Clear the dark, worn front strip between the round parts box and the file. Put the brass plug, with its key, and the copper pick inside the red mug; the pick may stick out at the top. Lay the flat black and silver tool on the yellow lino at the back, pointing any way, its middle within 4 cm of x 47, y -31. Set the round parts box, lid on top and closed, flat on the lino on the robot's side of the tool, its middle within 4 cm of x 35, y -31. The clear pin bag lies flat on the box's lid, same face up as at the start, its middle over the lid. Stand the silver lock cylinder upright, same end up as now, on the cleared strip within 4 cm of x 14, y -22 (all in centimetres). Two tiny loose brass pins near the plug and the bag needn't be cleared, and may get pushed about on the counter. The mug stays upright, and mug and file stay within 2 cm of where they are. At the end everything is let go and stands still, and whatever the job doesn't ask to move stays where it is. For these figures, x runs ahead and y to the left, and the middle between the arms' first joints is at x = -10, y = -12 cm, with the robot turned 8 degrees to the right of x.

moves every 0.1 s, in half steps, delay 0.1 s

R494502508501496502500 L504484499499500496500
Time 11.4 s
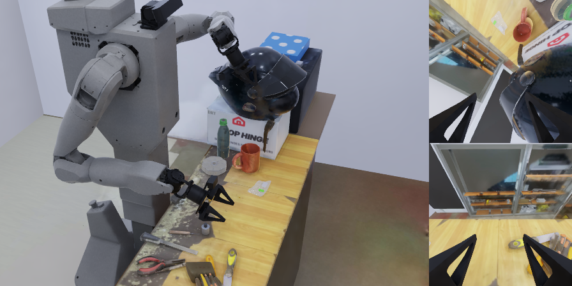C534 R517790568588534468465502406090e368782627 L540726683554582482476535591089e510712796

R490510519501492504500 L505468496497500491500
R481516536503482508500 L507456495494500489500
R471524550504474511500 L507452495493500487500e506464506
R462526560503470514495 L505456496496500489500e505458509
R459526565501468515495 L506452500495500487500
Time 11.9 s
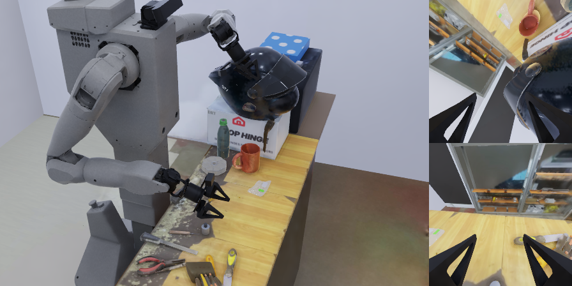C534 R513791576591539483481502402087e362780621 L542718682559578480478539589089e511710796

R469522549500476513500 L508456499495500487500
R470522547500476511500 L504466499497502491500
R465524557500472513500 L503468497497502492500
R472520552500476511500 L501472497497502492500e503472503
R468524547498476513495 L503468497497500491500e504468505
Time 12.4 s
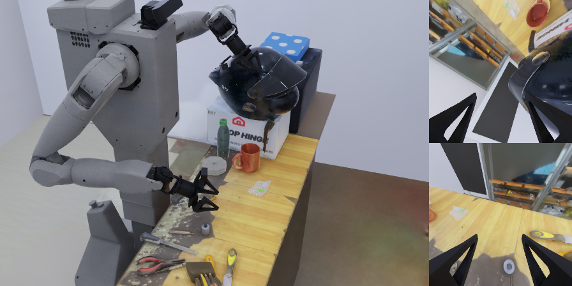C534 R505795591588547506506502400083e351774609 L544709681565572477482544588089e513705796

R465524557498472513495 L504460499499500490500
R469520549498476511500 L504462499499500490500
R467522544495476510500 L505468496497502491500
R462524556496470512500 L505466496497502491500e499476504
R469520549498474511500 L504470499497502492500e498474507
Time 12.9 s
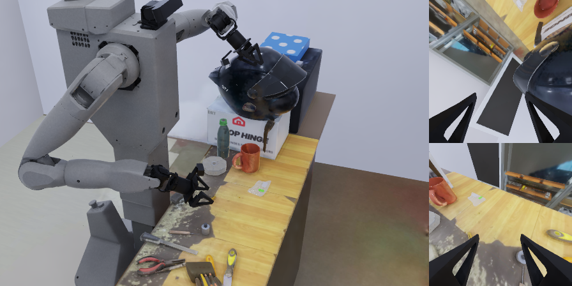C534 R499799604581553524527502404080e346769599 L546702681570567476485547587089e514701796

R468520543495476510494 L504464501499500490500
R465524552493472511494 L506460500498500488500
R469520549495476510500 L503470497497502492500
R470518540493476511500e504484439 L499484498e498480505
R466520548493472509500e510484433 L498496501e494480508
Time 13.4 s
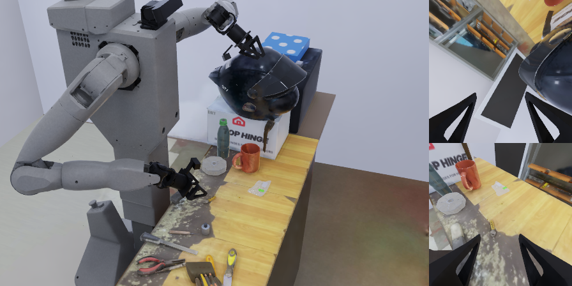C534 R491803615570561537546501411074e345765587 L547696680574563474488549586089e515698796

R472518546494476508500 L499494503
R473518539492476507495 L499494503
R469518549491472510495
R473514543494476508500
R476516534491478505500 Le496484506
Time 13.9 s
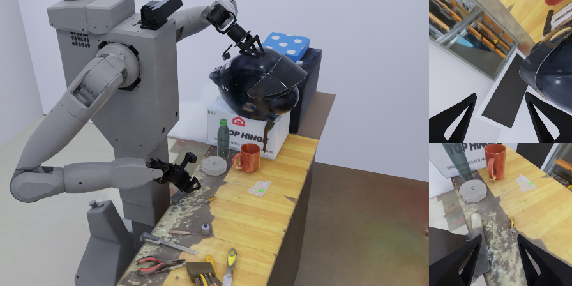C534 R483806630554567551566502425069e348763575 L547695680574562475489549586089e514696796

R473520543489474506500 Le496482506
R471518544492476507500 L501492502
R485520524491482503495 L502496499
R488524519492484503495 L499504498
R485524522495486504500 L499506498
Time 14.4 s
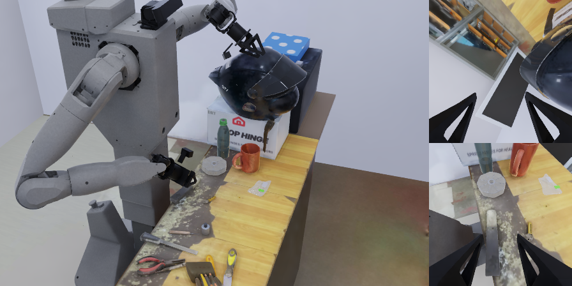C534 R477810640543571555579500439064e353764568 L547694681574562475489549586089e513694797

R493518509495492504500 L500504500
R497520503 Le497484503
R500522500 Le497484503
R496526499 L501492504
R495522504 L501496502
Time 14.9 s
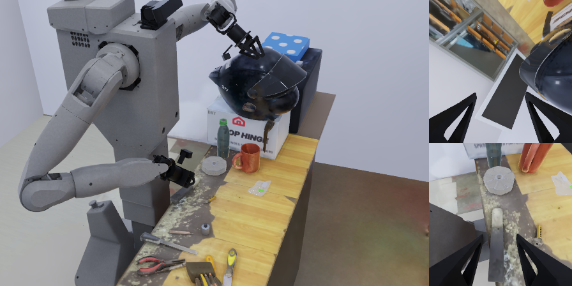C534 R476814641539573556582500442064e356764566 L547694680574562474489549586089e513693797

R496522501 L500504500
R497522503498498501500 L500504500
R497522503
R497514503e496506514
R502508499e496506514
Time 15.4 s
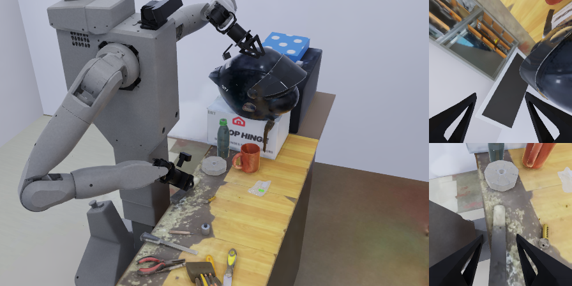C534 R476818641539574555582499443064e356765567 L547695681574562475489549587089e513692798

R501504502 Le499488503
R496504501 Le499490503
R496506501 L501492502
R498506501
R498504501 L497508499
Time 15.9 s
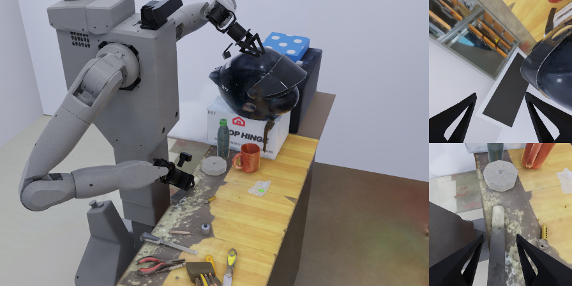C534 R476818642539574555582499443064e356765568 L547694680575561474489550586089e513691798

L497508499
hold
hold
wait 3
R497516499
R496532499
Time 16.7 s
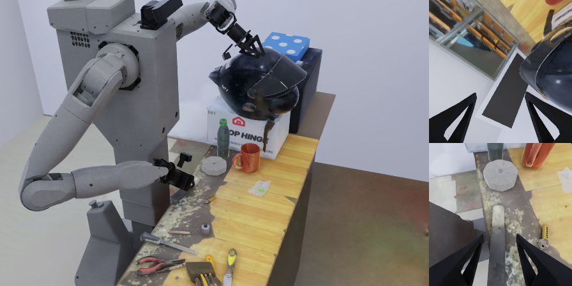C534 R476819641539574555582499443064e355765568 L547695680574562474489549586089e513692798

R494538500
R494534502
R497522503
R500516500
R503506501499498498460
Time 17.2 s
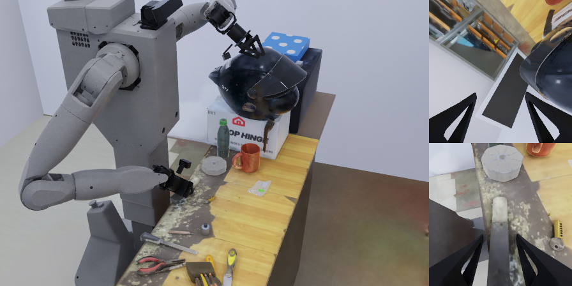C534 R475826641538574555582500443064e355766570 L547695680574562474489549586089e513692798

R501502502500498500460
R504498499499500498460
R511500494499502496468
R511500494499502496468
R510500492499502496468
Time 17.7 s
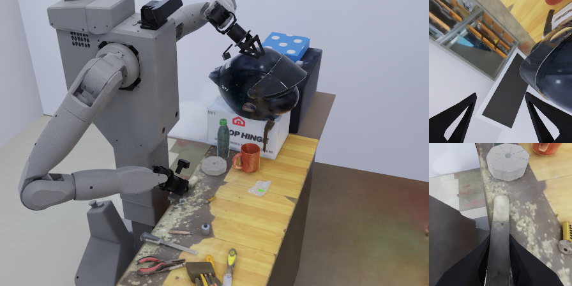C534 R472827643536574557583502445033e355765570 L547695680574562474489549586089e513692798

R511486494
R511474494
R510460492
R504448499
R498466501
R496486501
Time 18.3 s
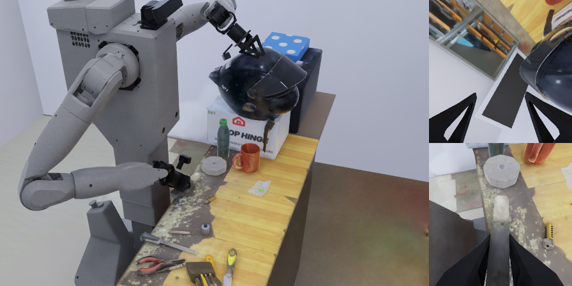C534 R475819642539574555582499443033e355765569 L547695680574562474489549587089e513692798

R496496501
hold
hold
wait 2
R514500493
R526502484
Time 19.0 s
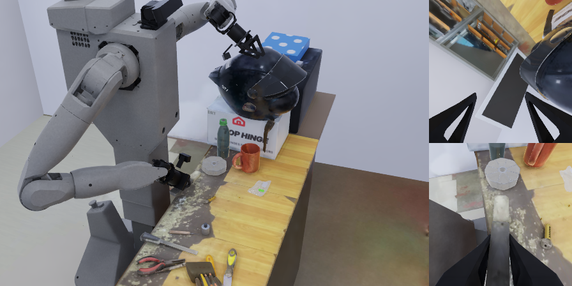C534 R475819642537574557583501444033e357766567 L547695680574562474489549587089e513692798

R549500470499498498490
R568498459
R562496465
R560496466499498496490
R561496468
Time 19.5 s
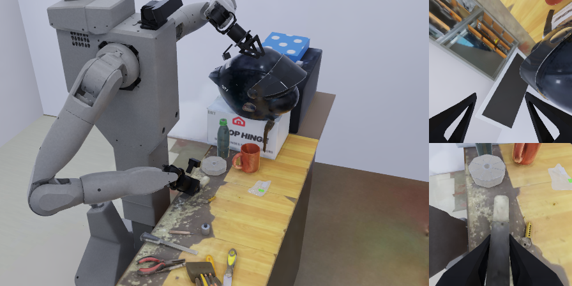C534 R486819633537574556584500445033e365769564 L547695680574562474489549587089e513692798

R568498465500496500490
R558494471
R558492471
R560496471501498497490
R566500466
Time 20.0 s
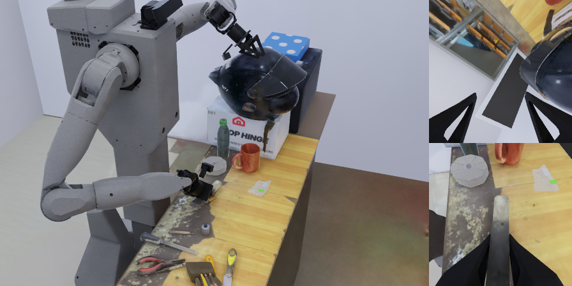C534 R500820624534575557585501448033e378773561 L547695680574562474489549587089e513692798

R556494472499498496490
R556492474
R560494471501496497490
R568500463
R558494471499498498490
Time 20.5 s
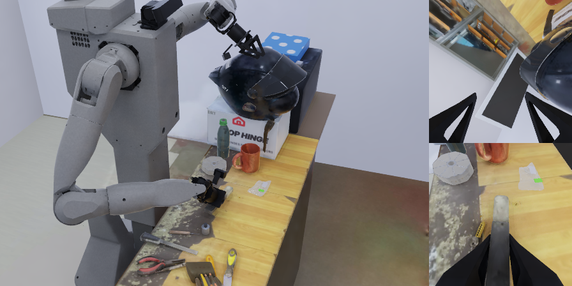C534 R512821616533575557586501449033e388775559 L547695680574562474489549587089e513692798

R555492476501496497490
R560494472
R568500465499498498490
R555494474
R555490476501498496490
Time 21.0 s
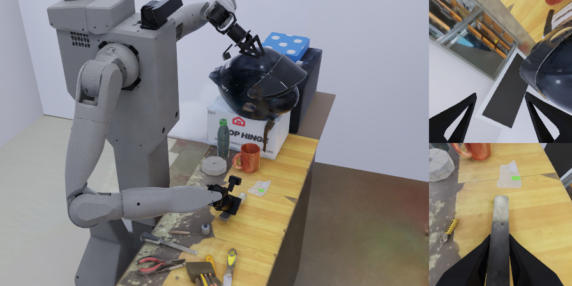C534 R526820608533575557587500451033e401775557 L547695680574562474489549587089e513692798

R558494473501494497490
R568502465
R558492473
R557488476501498496490
R558494473
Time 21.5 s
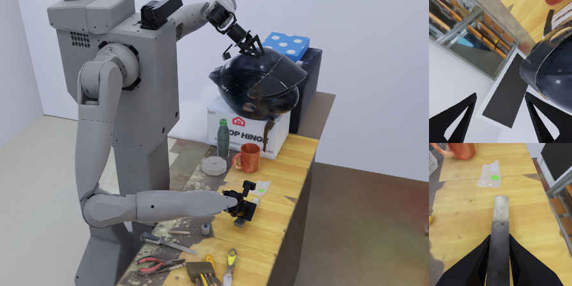C534 R538819601532574559589499454033e413775556 L547695680574562474489549587089e513692798

R570500463500498500490
R555492474
R554490479499496496490
R548496481
R546504480
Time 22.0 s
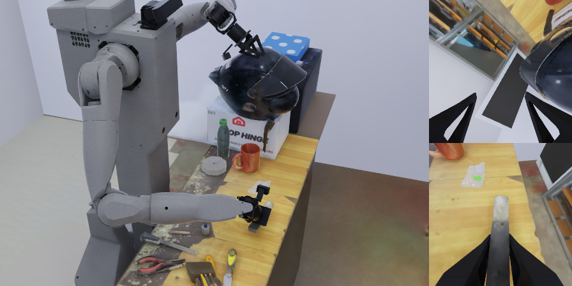C534 R550821593530574560590500455033e425774555 L547695680574562474489549587089e513692798

R537498485
R527504493
R518512498500496500490
R513518502
R511514502
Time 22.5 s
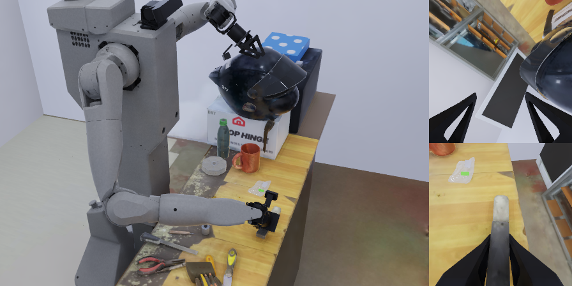C534 R555823589529574560590501456033e431773556 L547695680574562474489549587089e513692798

R513508502
R510508503
R508510504
R504514505
R504508505
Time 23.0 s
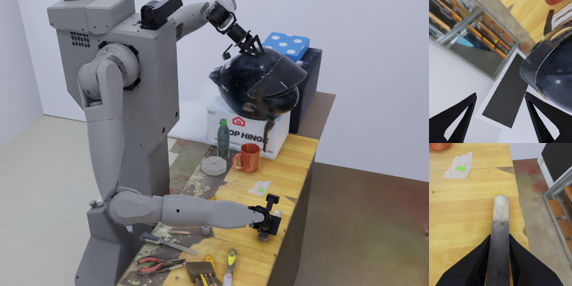C534 R556826589529574561590501457033e433774557 L547695680574562474489549587089e513692798

R505502507499500498521
R505500507499500498521
R504500505499500498518
R502500506
R502500506
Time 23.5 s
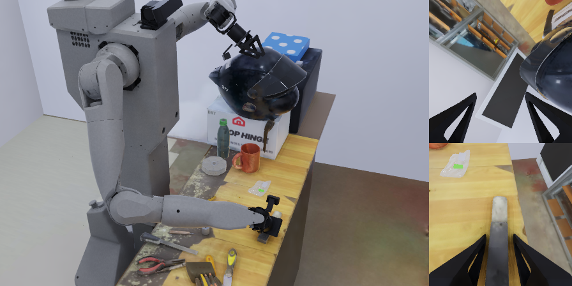C534 R557826589530574560590500456052e433774557 L547695680574562474489549587089e513692798

R501500504
R501500504
hold
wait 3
R498476501
R498452501
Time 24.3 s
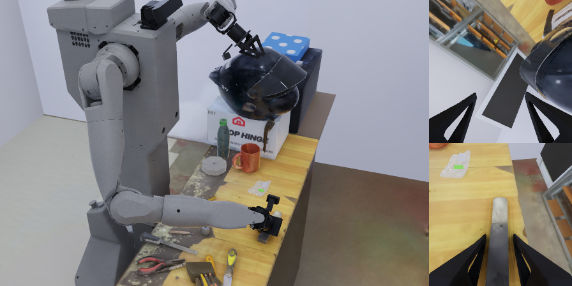C534 R557824591529574561590500457052e431774557 L547695680574562474489549587089e513692798

R487446507500502500500
R478456504500506500500
R456474513502510499500
R434498530503512501500
R430512535503508503500
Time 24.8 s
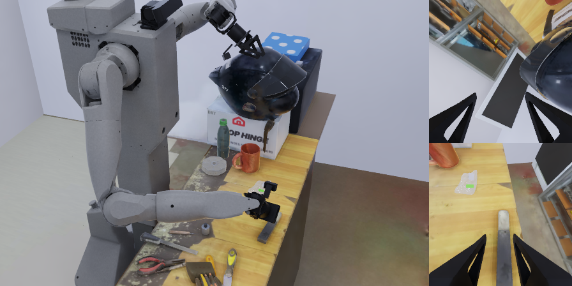C534 R549814596534573559587498452052e423774556 L547695680574562474489549587089e513692798

R432512537503508503495
R437504533501512502495
R435496531502512499500
R449500524503508501500
R446506527501508504500
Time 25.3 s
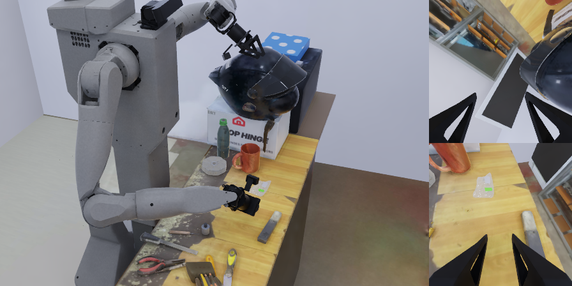C534 R536815605539572557583499444047e406777559 L547695680574562474489549587089e513692798

R440504529501512502500
R433496538502512499500
R442506529503508501500
R444508528501508504495
R442502529501512502495
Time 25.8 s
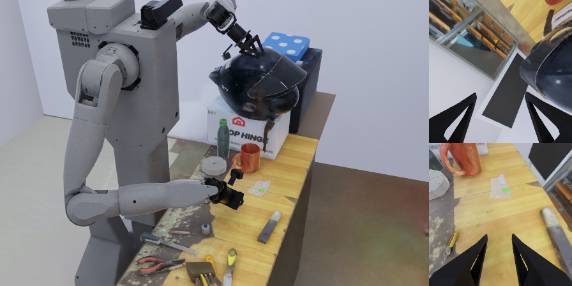C534 R523814613544572554578499437043e391778564 L547695680574562474489549587089e513692798

R436494535502512499500
R445504530503508501500
R443508531501508504500
R444502533500510500500
R443494537502510499500
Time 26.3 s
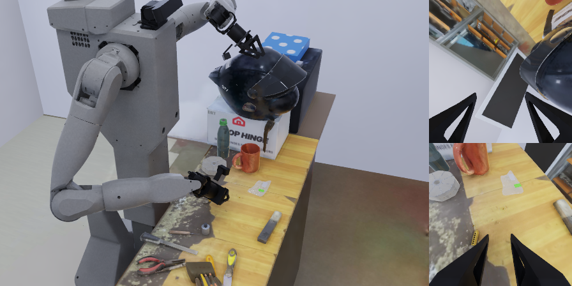C534 R511813619550571550572498431042e379777569 L547695680574562474489549587089e513692798

R453504529503506503500
R462510520503506501500
R470512513500508500500
R473508514500506500500
R479510512
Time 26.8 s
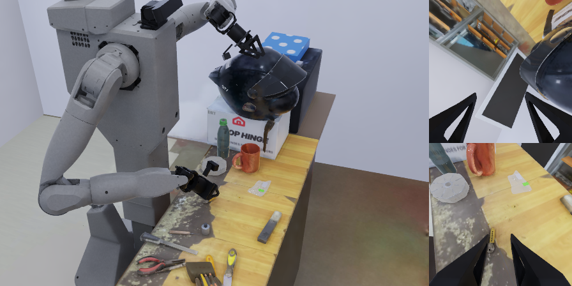C534 R501815625552571548568500427042e368776575 L547695680574562474489549587089e513692798

R489514506e486502520
R498516501e491504518
R499516503
R497520497
R495520498
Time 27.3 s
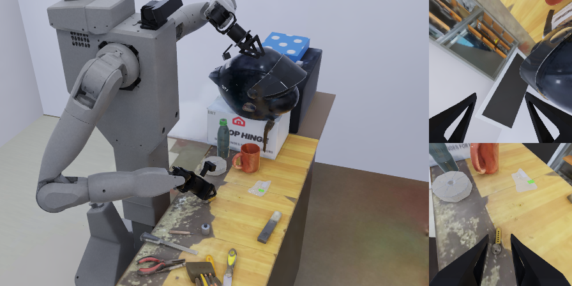C534 R501818627552570549569500427042e366776578 L547695680574562474489549587089e513692798

R495520498
R497516497
R497512499
R499506498
hold
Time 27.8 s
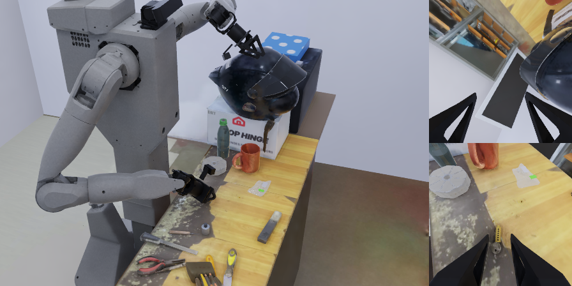C534 R500820626552570548568499427042e365776579 L547695680574562474489549587089e513692798

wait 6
R496518501
R494534502500498500500
R491536503
R494526502
R498510501500500500493
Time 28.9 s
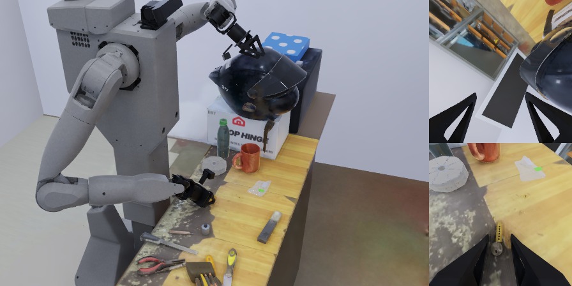C534 R499826626552570549569500428040e365776579 L547695680574562474489549587089e513692798

R499504503500500500493
R500504500500500500486
R499504498500500500486
R499504498498500501486
R501502497498502501487
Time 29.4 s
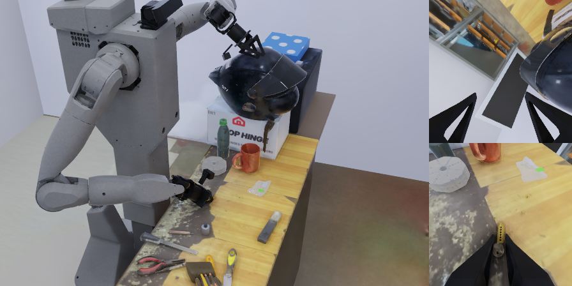C534 R499826627552570550569500428016e365776580 L547695680574562474489549587089e513692798

R501502496498502501489
R497504497500500500491
R497506497499500503492
R496504499501500502495
R497504499501500502495
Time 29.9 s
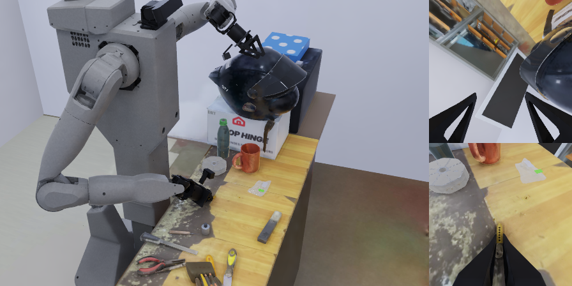C534 R500826627552569549569499428012e365776580 L547695680574562474489549587089e513692798

R498488501
R497470499
R500450500
R503432503
R506448506
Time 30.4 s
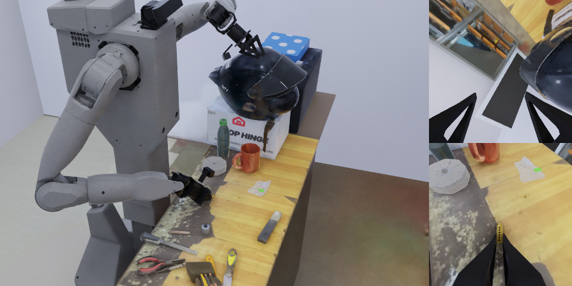C534 R499821626551572548568501427012e365776579 L547695680574562474489549587089e513692798

R506472506
R504486505
R504486505
R503486508
R501490504
R503492503
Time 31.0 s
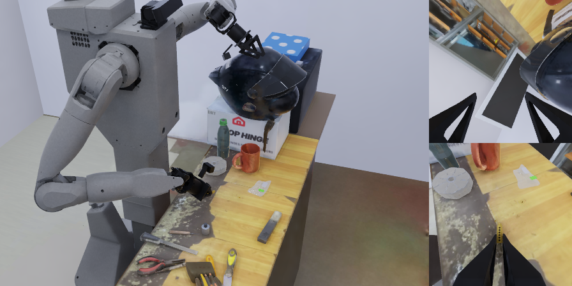C534 R499818627551571549569500427012e365775578 L547695680574562474489549587089e513692798

R503496501
hold
hold
R502496506498496501490
R505496509496492501490
R511494507494488502490
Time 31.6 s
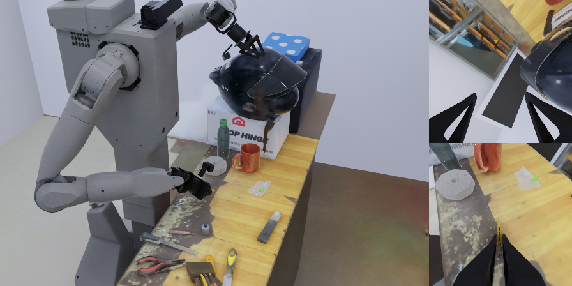C534 R499817628549571550571501429012e367776576 L547695680574562474489549587089e513692798

R514492504494488502490
R520490508490480501490
R522490515489472504490
R530484519486468503490
R538482512482466502490
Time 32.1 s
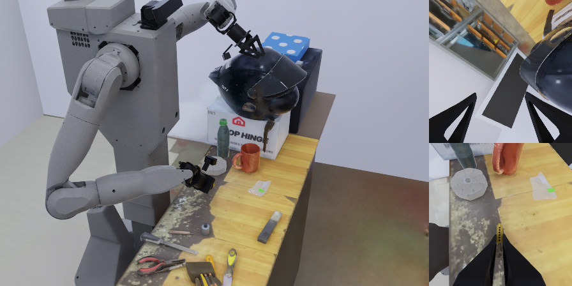C534 R501815634536575555584500446012e379777568 L547695680574562474489549587089e513692798

R539480516482464502490
R538480523480460503490e618504461
R540480524479456501490e624502467
R543476527478454499490e632500472
R547474530478452497490e636496476
